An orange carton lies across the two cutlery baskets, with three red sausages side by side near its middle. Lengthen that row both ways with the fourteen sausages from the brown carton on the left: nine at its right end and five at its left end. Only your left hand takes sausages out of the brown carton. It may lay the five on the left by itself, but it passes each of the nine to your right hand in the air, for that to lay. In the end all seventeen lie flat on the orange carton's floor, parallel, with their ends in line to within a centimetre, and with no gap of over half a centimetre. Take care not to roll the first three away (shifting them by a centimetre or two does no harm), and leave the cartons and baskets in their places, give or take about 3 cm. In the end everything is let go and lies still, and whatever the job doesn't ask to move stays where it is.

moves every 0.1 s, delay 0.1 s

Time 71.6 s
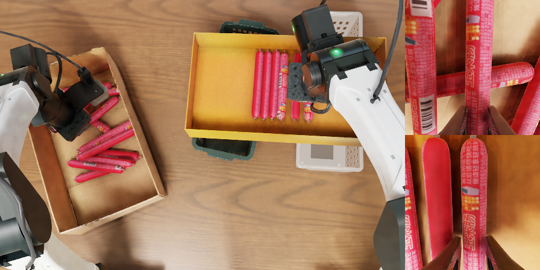C576 R537697316503598521600499491021 L415713303509600501574494433017

L500500500500500500495
L500500500500500500504
R499499505501500501500
R498499509503500501500
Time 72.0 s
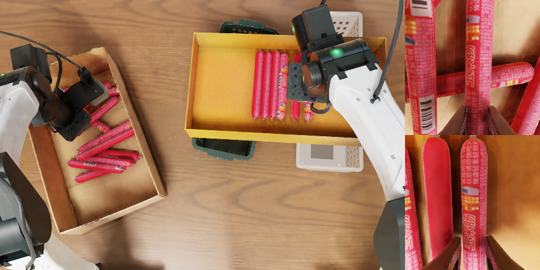C576 R537697316503598521600499491021 L415713303509600501574494433017

R496499509503500501500 L500485500503500501500
R494499507 L501470500505500502500
R495499505 L501467501506500503500
R494498505502500501500 L500455504508500503500
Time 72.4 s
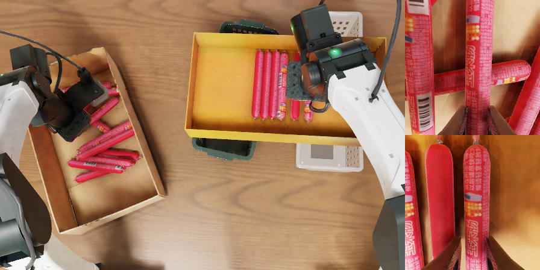C576 R536697317503597523600499491021 L415712303509600500574493434017

R494496506503500501500 L500448505508501503500
R493496506503500501500 L500441507508501503500
R494496505 L498450512509501503500
R496495504 L504450512508498500500
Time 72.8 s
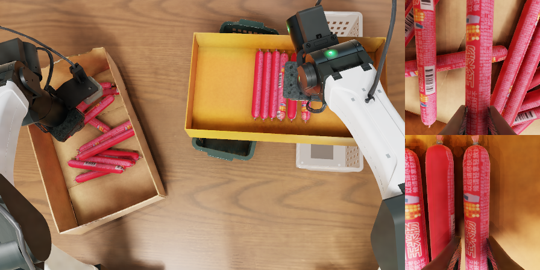C576 R535697317503597523600499491021 L415701301509600501575494434017

R497493505503500501500 L511449508505496495500
R498492505503500502500 L513450508505495494500
R498483505505500502500 L523455512506492491500
R498475504507500503500 L533461510505490488500
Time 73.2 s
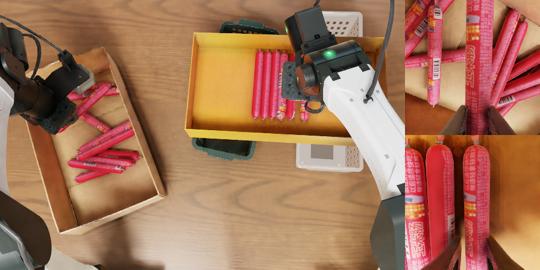C576 R534697317503597524600499491021 L417689302514599501577490437017

R498472505508500503500 L533467509504491488500
R497458503509500504500 L539471509504490486500
R498448502509500505500 L542473508503489485500
R498448501508500505500 L540475507503490486500
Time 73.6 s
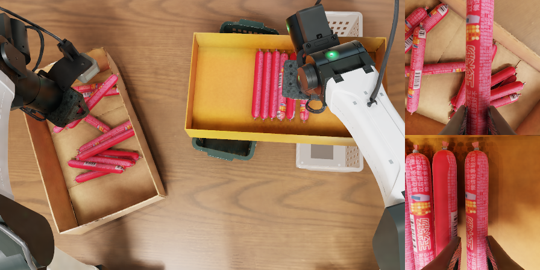C576 R534694317502597526600500491021 L427684303526597501581479446017

R493444503508499511500 L542473507503489486500
R489444501506499517500 L545472507503488485500
R487450499504498518500 L541472505503489486500
R482451499504499521500 L543470504503488485500
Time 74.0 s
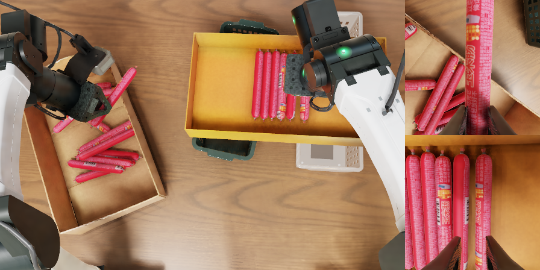C576 R532683316495596528599507492021 L439681304539592501583466456017

R476452497503499523500 L545471503502487484500
R476456496503499521500 L541474501502489485500
R472456494503499523500 L544477498500489484500
R468457493503499524500 L546477498499488483500
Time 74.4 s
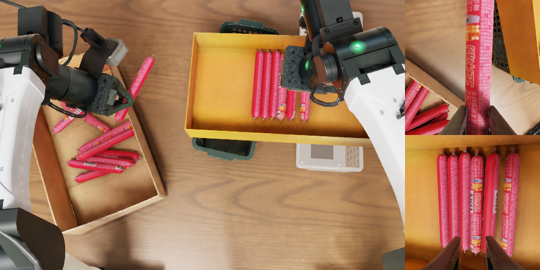C576 R526676315479594527597524492021 L451677306550586506582454466017

R470459493503499522500 L542478497499490484500
R467458493504499523500 L544477496499489483500
R464456493504499524500 L545477496499488482500
R466459491504498522500 L541478494498489484500
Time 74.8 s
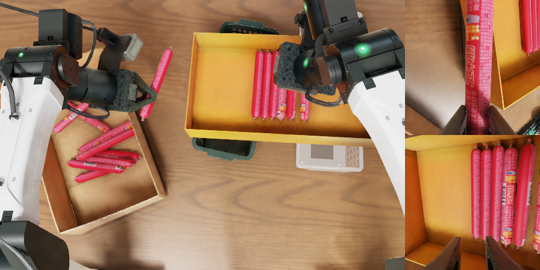C576 R518671314463589527591541491021 L463675307561578512578443475017

R464461488502498523500 L543477493496489483500
R466464487501498522500 L541479494496488484500
R469469485499498521500 L539480492495489484500
R472479487498498516500 L534481490495491487500
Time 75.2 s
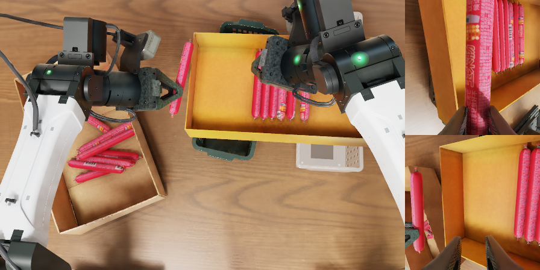C576 R508664314447579530581558493021 L475673308570569518571432484017

R476486490498498512500 L527482492496493489500
R480490492499499509500 L523483493497495491500
R484493493499499507500 L519485493498496493500
R488494494498499505500 L516485493499497494500
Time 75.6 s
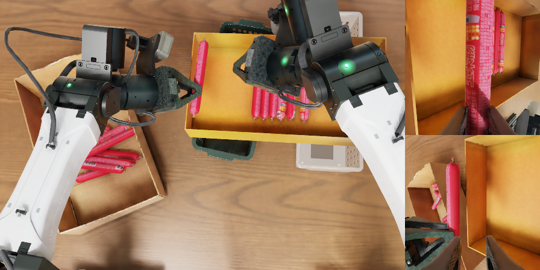C576 R501662313439574529575565492021 L483671308575563520565425494017

R489494495499499505500 L514485493500498495500
R489495497500498505500 L513484493501498496500
R489497497500498504500 L513484493502499496500
R490500496498498504500 L513484493503499496500
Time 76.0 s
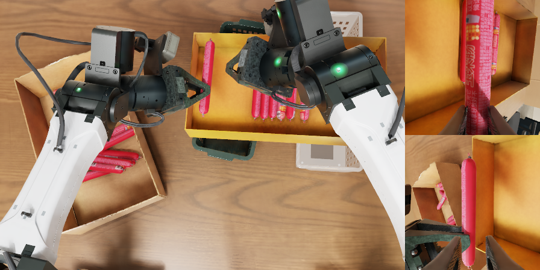C576 R498661313437572529574567492021 L487671307576561521563422498017

R491500497498498503500 L509486494503499497500
R494501497498498503500 L506487493503500498500
R496501498499498502500 L504487494503500499500
R496499498499498502500 L504486494504501499500
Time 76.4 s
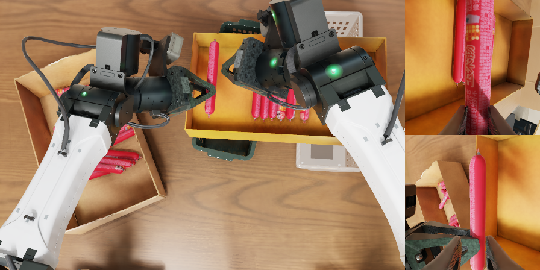C576 R496662313437572529573568491021 L489671307577560522561421501017

R496499498499498502500 L504486495505501499500
R496499498499498502500 L503486495505501499500
R497499498 L502488496504501500500
R498498499 L501494498
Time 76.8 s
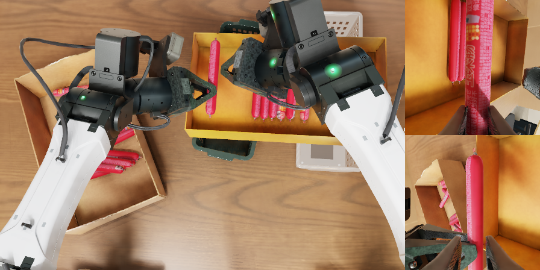C576 R496662313436572528572568491021 L490668306578558523560420498017

R499498500
hold
hold
hold
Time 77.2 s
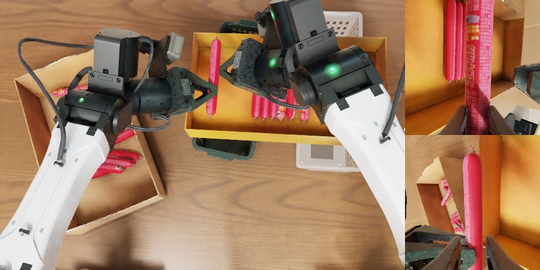C576 R495662312435571527572569491021 L490667306578558523560420497017

hold
R498502501501500500514
R497505502501500500514
R493509503501500500507
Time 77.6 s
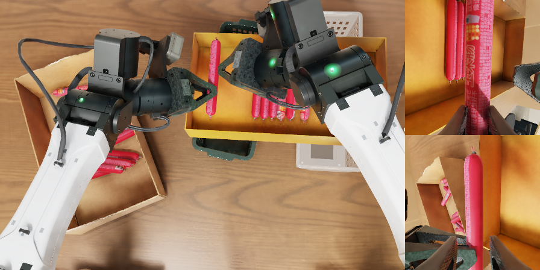C576 R495662313434571527571569492030 L490667306578558523560420498017

R491515502
R492518501
R496517500497501498500
R498515500498502498500
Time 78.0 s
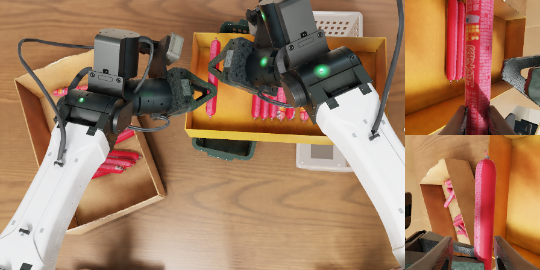C576 R492663314433569527571571494034 L490667306578558523560420498017

R498513501
R497514501
R497516501498501498500
R498517502498501498500
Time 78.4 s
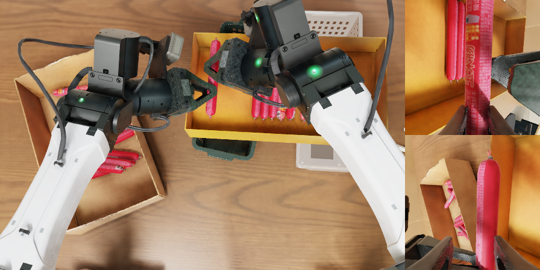C576 R490664315433569527570571495034 L490667306578558523561420498017

R499515501498502497500
R500512500499502498500
R502509499
R503509499
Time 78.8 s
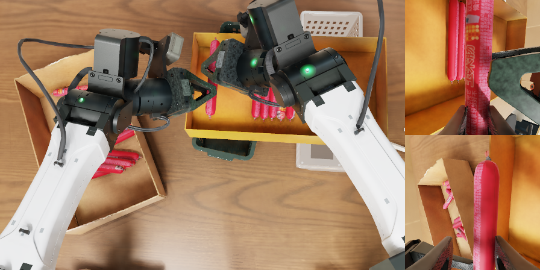C576 R489666315433569527570571494034 L490667306577559524561421498017

R503507499499501498500
R503506499
R503505499
R503505499
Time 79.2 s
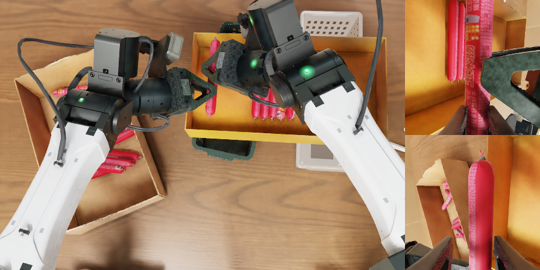C576 R489668315433569527571570493034 L490667306577559524561421497017

R502502500
hold
hold
hold
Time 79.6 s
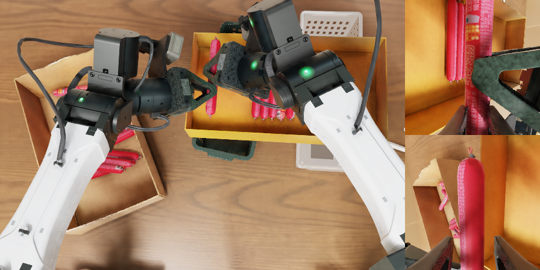C576 R489669315434570527571570493034 L490667306578558524561421497017

R500499500500500500476
R500498500500500500476
R500498500500500500489
R500499500500500500495
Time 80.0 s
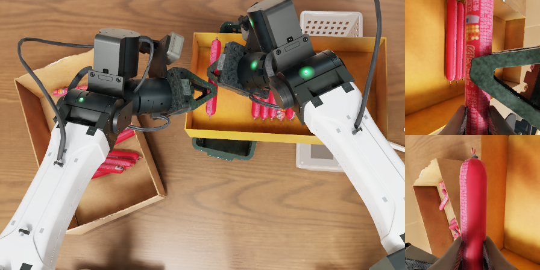C576 R489669315434570527571570493015 L490667306578558523560420497017

R500499500500500500495
R500499500500501500495
R500499500500500500505
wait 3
L500501500500500500520
L500501500500500500521
R500498501 L500501500500500500512
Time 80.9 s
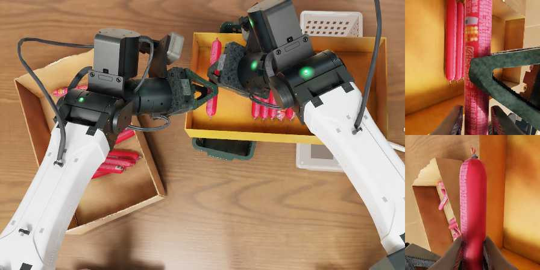C576 R490669315435571527572569492015 L490667306578558523560420497030

R498497500
R498497500
R498497500
R498497500 L488493496501501502500
R498497500 L476485492501503504500
R498497500 L472480492503503505500
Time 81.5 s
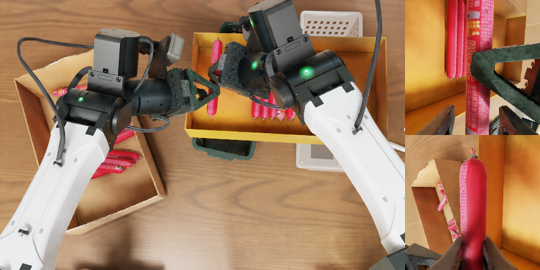C576 R490669315435571527572569492015 L489667304577560521561421499036

R510488497501500498500 L465481498508506509500
R522480493501501495500 L461486497509510514500
R519480496503500495500 L469491500510509512500
R529477500508501493500 L467505506511510515500
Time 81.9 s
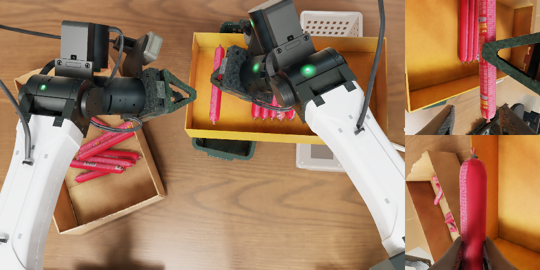C576 R491669311437574522574566489015 L479660302574565518567426494036

R541477503509501489500 L462516504507511518500
R537480503509502490500 L467515504505508516500
R539484507511501489500 L464516506507510517500
R543491504509501487500 L461517504506511519500
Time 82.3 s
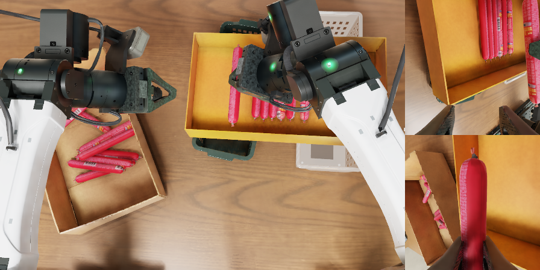C576 R500666310443579522579560489015 L470662303566573516575436482036

R537492504508501489500 L465515504505508516500
R541492506509501488500 L463517504505509518500
R544493503508501485500 L459518502504510519500
R538493503508501488500 L465515502503508516500
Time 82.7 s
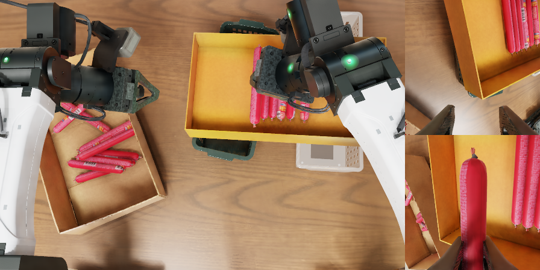C576 R510667310452585523586551490015 L461665305557581515581449470036

R541493504509501487500 L462517502503509518500
R546495502508500485500 L459518501503510519500
R540497500506501487500 L464515500502508516500
R543500500505501485500 L461517499501508518500
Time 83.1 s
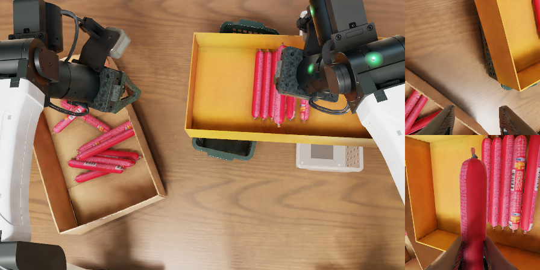C576 R520667310462589527591541491015 L452669307546588515584463460036

R546503497504501484500 L458518500502510520500
R540502497504501486500 L464515499501508516500
R545503497504501485500 L460516499501508518500
R549506494503501483500 L457517501502509519500
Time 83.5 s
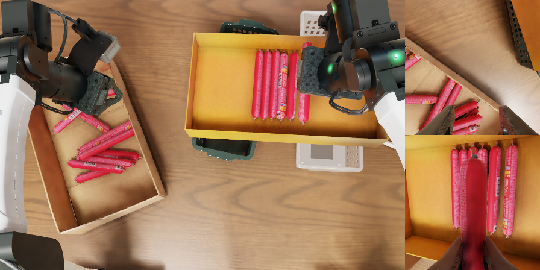C576 R530667311472591529595531492015 L442672308534593516584478451036

R542506494502501485500 L464515500501507516500
R545507494502501484500 L461518497499508517500
R548507493502501483500 L458521496499509519500
R542506493501501485500 L464520495498507516500
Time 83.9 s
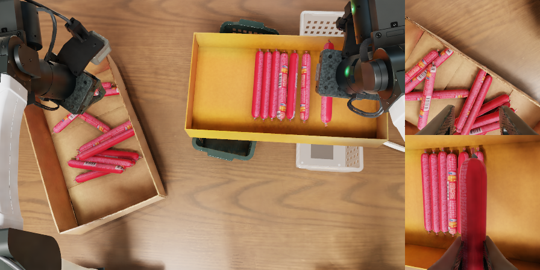C576 R540669311483594531598520492015 L433674311521596521581494442036

R526507497501501486500 L463523491497507517500
R512509499501500488500 L464524491497507516500
R507511500501501489500 L464523490496506516500
R503512500500501491500 L467519489496505514500
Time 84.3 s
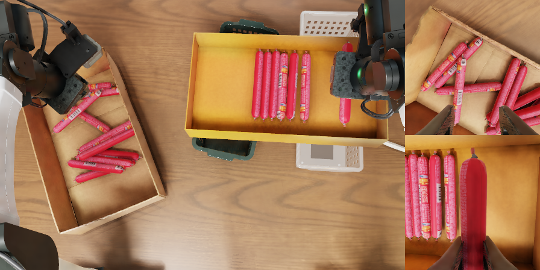C576 R547670311493595532599510492015 L424678313509597524576509436036

R501513500500501493500 L472517489496504511500
R502513500499502494500 L475517488495503509500
R503514500498503495500 L479516487495502507500
R503515499498503496500 L482515488495501506500
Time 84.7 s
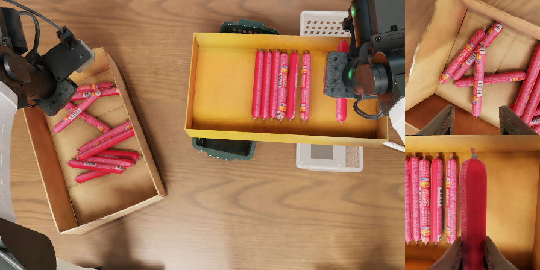C576 R545670312496594534600506494015 L417680314501597526571518432036

R503514500498503496500 L483515488495500505500
R503513500498503496500 L484514488495500505500
R503514500498502496500 L484515488495500505500
R503513500498502496500 L485515488495499504500
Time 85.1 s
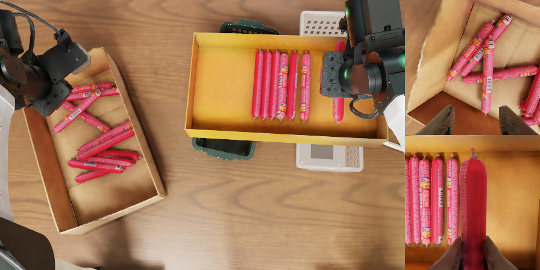C576 R544671312497594533600506493015 L414681315498596527568521430036

R504511500499502496500 L488514487494499503500
R504511500499503496500 L491513487494498502500
R505511499499503496500 L492513487494498502500
R505511499498503496500 L493513487494497502500
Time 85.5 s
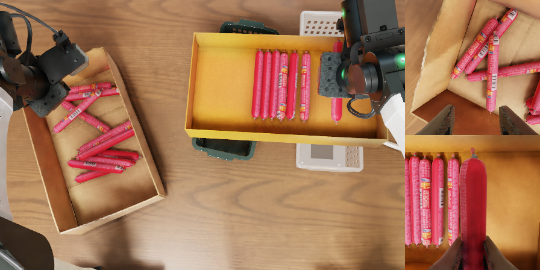C576 R544672312497594533600505493015 L412681315496596528567523429036

R506511499498502497500 L493513487494497501500
R506511499498502497500 L494510490495498501500
R505509498498502497500 L496507493497498501500
R504507498499502498500 L499505495
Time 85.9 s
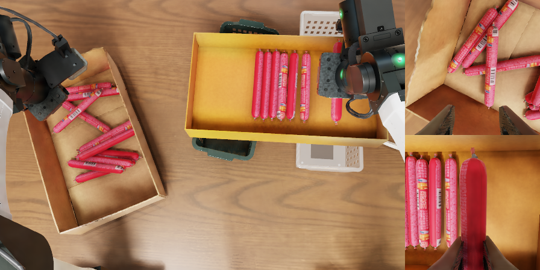C576 R544673312499595533600504492015 L411683313494597525567522429036

R503504499 L500503497
hold
hold
hold
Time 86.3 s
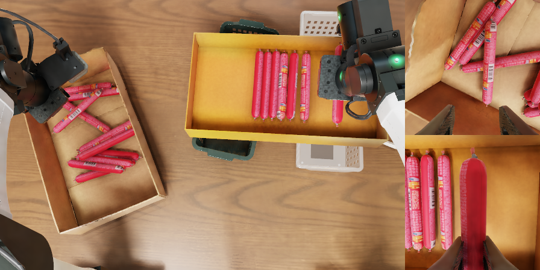C576 R545675312501595532600502491015 L410684312494597523568521429036

hold
R495507506 L497514499496500498500
R492516512500499500500 L494529497492500497500
R488525515 L491541496488500496500
R491523509497499499500 L494530496492501497500
R494524505495499499500 L494528497493502498500
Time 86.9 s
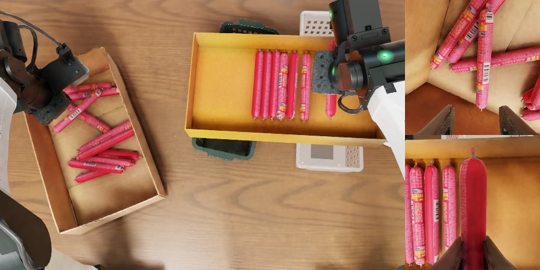C576 R543679316501594533600502492015 L408694310496599513570512429036

R496524504495500499500 L494526498494502498500
R496526506495500499500 L493532498493502498500
R496524504495499499500 L493530499494502498500
R497522503495499499500 L495522502496502499500
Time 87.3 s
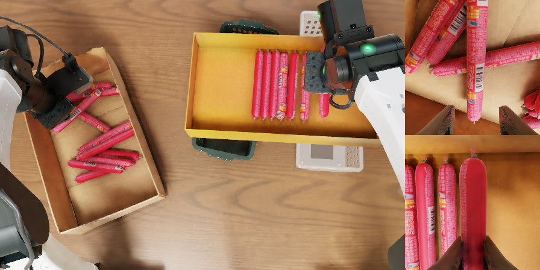C576 R542687318502596528600501492015 L406704308499600503570503429036

R497518503496499499500 L497517503
R497516503497499499500 L497513505500502500500
R497510503 L498508504
R497507502 L499508502499502499500
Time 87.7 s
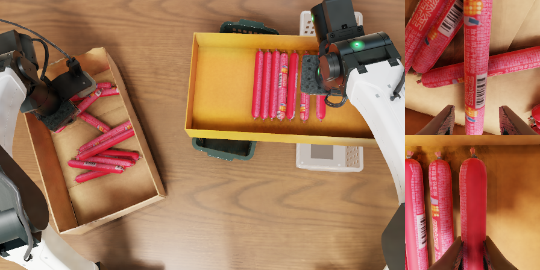C576 R542693318502597523600500492015 L406710308500600499570500428036

R497506501499500500500 L499508502
R498508500 L498510503
R498510500497500499500 L498509504500502500500
R498510500 L499509504
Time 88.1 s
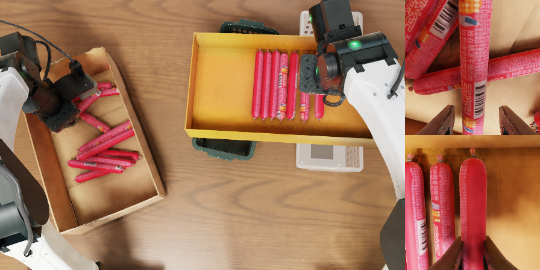C576 R541694319502597524600500492015 L406713308500600497570498428036

R498508500 L499507503
R498503501 L499504503
R498502501 L499503502
R498502501 L499502502
